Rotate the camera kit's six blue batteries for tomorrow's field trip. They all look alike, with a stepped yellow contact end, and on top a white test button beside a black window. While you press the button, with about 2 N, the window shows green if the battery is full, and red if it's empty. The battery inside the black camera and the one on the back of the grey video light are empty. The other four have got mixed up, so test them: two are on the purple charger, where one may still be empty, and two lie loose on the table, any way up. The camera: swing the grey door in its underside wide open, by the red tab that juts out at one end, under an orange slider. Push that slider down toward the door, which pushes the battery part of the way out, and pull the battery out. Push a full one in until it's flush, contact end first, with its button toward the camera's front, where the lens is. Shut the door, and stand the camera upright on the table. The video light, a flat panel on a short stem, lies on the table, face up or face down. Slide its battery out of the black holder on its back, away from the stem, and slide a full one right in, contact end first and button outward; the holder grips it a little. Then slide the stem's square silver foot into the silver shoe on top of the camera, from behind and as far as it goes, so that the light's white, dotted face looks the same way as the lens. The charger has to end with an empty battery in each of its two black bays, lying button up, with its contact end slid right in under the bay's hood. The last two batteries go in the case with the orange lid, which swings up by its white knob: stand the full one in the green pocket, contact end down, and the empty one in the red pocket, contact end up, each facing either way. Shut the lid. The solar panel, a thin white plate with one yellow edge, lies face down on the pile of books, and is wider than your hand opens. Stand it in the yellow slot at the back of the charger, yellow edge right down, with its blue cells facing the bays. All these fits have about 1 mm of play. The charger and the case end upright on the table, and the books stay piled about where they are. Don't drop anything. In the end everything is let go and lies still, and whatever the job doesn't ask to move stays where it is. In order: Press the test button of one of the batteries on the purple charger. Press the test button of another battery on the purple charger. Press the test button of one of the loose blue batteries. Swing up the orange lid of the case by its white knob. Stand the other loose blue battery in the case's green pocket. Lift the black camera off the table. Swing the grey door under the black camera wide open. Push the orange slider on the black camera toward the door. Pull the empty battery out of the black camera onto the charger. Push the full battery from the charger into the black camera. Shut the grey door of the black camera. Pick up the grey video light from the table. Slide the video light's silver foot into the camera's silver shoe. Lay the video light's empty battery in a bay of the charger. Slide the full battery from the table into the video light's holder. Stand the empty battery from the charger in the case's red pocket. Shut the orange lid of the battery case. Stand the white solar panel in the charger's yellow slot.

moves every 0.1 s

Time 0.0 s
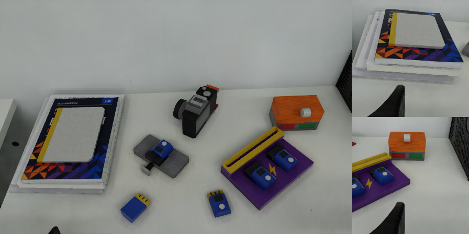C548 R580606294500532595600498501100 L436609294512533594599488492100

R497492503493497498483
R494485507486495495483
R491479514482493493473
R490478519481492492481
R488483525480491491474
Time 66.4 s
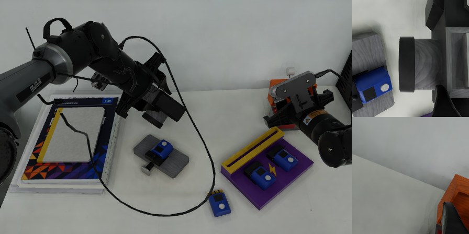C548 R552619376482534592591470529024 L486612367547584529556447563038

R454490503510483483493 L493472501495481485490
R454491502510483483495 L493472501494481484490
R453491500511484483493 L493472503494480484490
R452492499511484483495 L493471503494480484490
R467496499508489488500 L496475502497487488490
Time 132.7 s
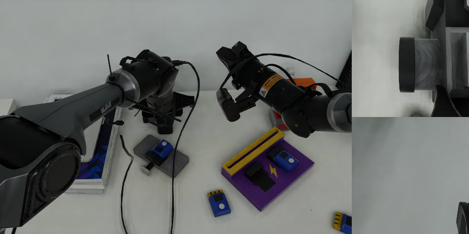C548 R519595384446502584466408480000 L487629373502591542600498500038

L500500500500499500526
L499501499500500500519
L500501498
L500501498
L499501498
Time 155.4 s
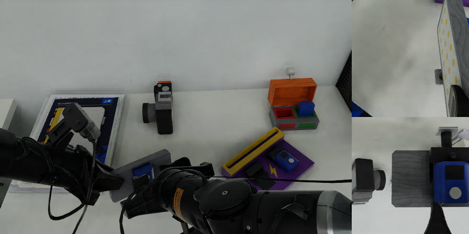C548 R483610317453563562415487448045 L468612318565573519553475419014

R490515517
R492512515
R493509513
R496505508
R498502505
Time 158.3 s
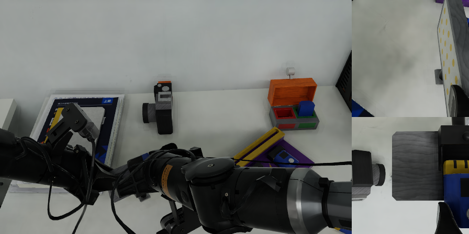C548 R480608324453562562415487449034 L468612318565573519553474419014

hold
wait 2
R505492493
R510484486
R517490490495505503490
R521501497490511505490
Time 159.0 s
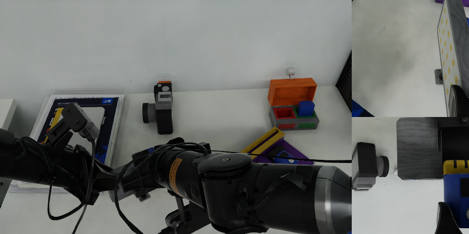C548 R483603322453562563414484452034 L468612318565573519553474419014

R524511503486515507490
R526514507485517509490
R527514508485519510490
R526513507485519510490
R525512506486519511490
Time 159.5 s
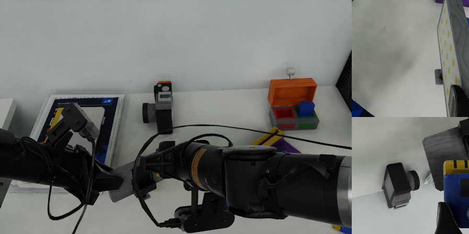C548 R493606325460567562409466478034 L468612318565573519553474419014

R525512505486519511490
R525513504486519511490
R524513504486519511490
R523513503486519511490
R523512502486519511490
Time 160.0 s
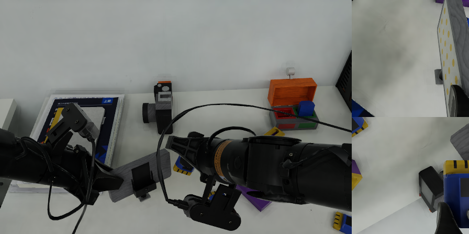C548 R503609327466572560413451510034 L468612318565573519553474419014

R523512502487519511490
R523513501487519511490
R522514501487520511490
R522514500487520512490
R521513499487520512490
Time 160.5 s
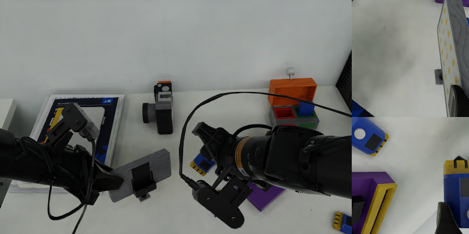C548 R511612328471577557426444537034 L468612318565573519553474419014

R521513499487520512490
R519513499488520512490
R519513499488520512490
R518513498488521512490
R518513498489520512490
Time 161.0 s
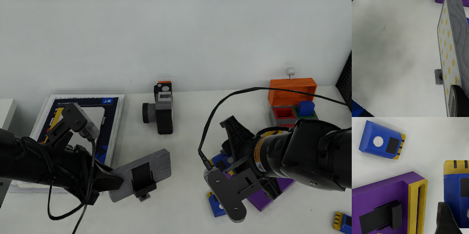C548 R520616328475582552451443566034 L468612318565573519553474419014

R518513497489521512490
R518514497489521512490
R517513497489521512490
R516513497490521512490
R515513497490521512490
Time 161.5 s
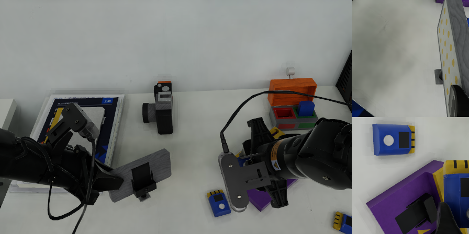C548 R527621327478585548481449584034 L468612318565573519553474419014

R515513497490521511490
R515513497490521512490
R515513496490522512490
R515513496491522511490
R515513496491522511490
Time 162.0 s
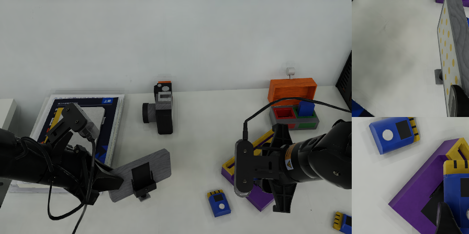C548 R534625325480588542514460590034 L468612318565573519553474419014

R515512496491522511490
R514512496491522511490
R514512496491523511490
R514513496492523510490
R514513495492523510490
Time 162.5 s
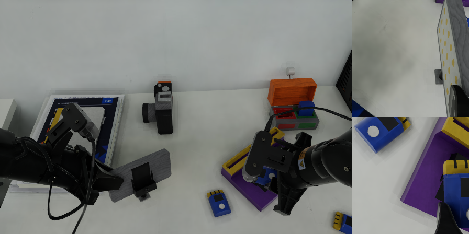C548 R540628324481591538545474585034 L468612318565573519553474419014

R514513495492523510490
R513513495492523510490
R513513495492523510490
R511514497493521509490
R509514498494518508490
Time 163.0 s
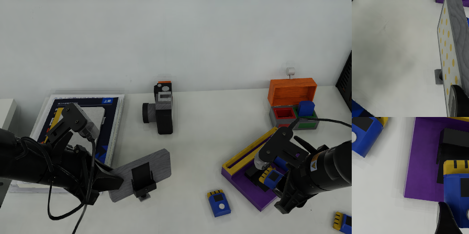C548 R544631323481592535571489570034 L468612318565573519553474419014

R505512499496513505490
R502513500497508503490
R500514501497505502490
R499515502498503501490
R498515503498503501490
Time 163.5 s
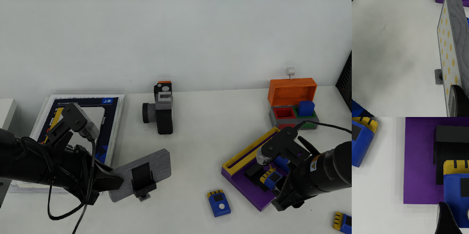C548 R545634323480592533578494563034 L468612318565573519553474419014

R498513503
R498510502
R499507502
R499506502
R499505501
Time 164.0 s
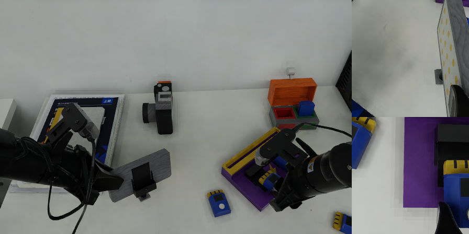C548 R544636323480592533578495562034 L468612318565573519553474419014

R499505501
R499505501
R499504501
R499503500
R499502499
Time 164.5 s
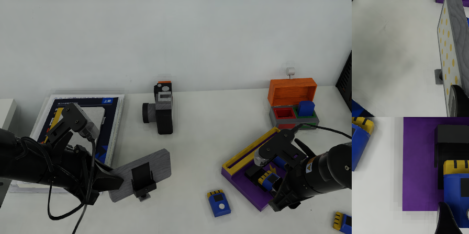C548 R544637324480592533579494562034 L468612318565573519553474419014

hold
hold
hold
hold
R500504500
R500507501500501500490
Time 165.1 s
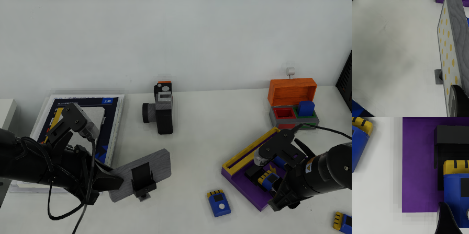C548 R544637324480592533579495561034 L468612318565573519553474419014

R500507501
R500504500
R496502499
R492501497
R493501499499500500490
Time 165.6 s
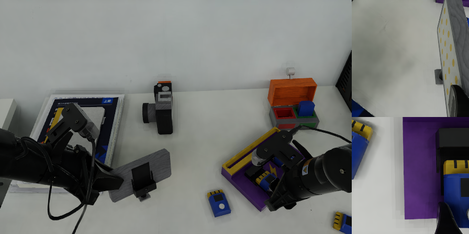C548 R543639324480592534581496559034 L468612318565573519553474419014

R496502502498499500490
R498501506497499502490
R498501507496498503490
R497501506497499503490
R496501506
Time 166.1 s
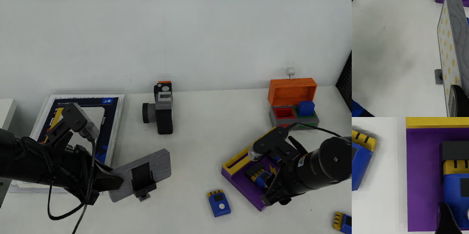C548 R541639327477592532580500559034 L468612318565573519553474419014

R496501505500499501490
R496501505
R496501506501498501490
R496501505
R497500504
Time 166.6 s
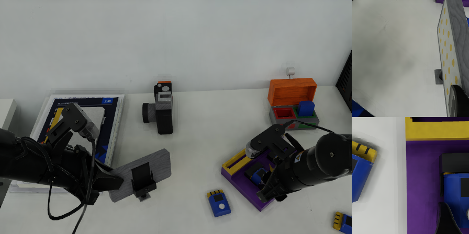C548 R540639329475591533580500560034 L468612318565573519553474419014

R499500502
hold
hold
hold
R499500501500499500514
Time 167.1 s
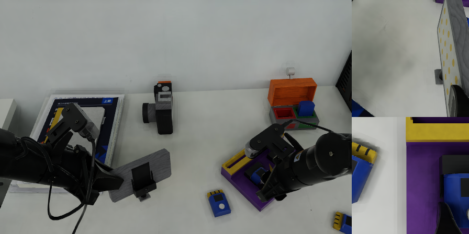C548 R539639329475591533580500560035 L468612318565573519553474419014

R499500500500500500513
R500500500500500500509
hold
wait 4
R502492497
R505485494
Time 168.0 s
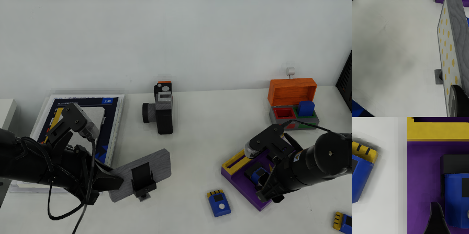C548 R539639329475591532580501561046 L468612318565573519553474419014

R507479492500501500500
R509476491
R499481486499504500500
R488486482497506501500
R479490480497509501500
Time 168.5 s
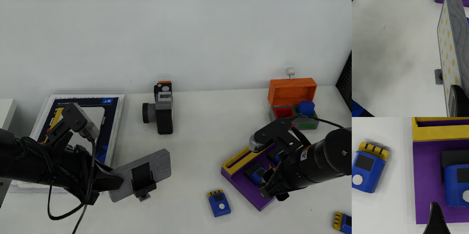C548 R539631326475591533582502557046 L468612318565573519553474419014

R476491479497510500500
R476492481498511500505
R476492484500512500505
R476495486501512500505
R475497488502512500500
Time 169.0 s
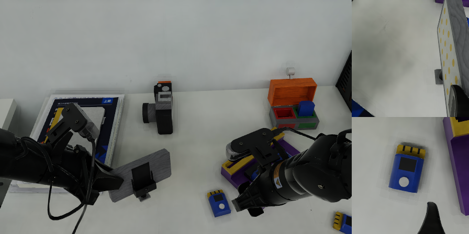C548 R529630318481593532590503544051 L468612318565573519553474419014

R476501489502512500500
R479505491502510500500
R483507492501508499500
R486507494502506499500
R488506496502505499500
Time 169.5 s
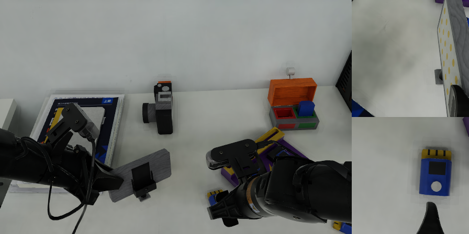C548 R520631314486592537595503531052 L468612318565573519553474419014

R490505496502504499500
R492504497502503500500
R493503497501503500500
R493503497
R492504497501502499500
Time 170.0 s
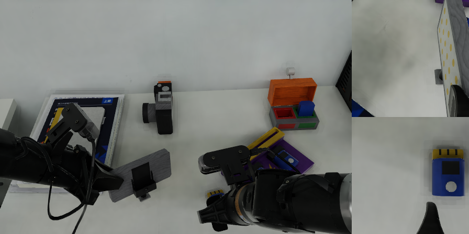C548 R517632313487591539597503526052 L468612318565573519553474419014

R495503498
R497502499
hold
hold
hold
